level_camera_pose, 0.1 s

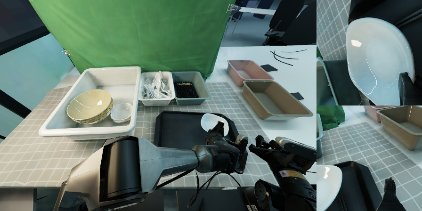R 403 399 166, 36 34 87, 92 4 -39, 42. L 243 461 225, 32 71 63, -31 71 -63, 4. Camera 545, -1 75 66, 100 2 0
R601600291536534587592504461042 L561615306532571563469571437004

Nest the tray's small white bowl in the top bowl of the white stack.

R601600291536534587592504461040 L553608311530570565471572436000
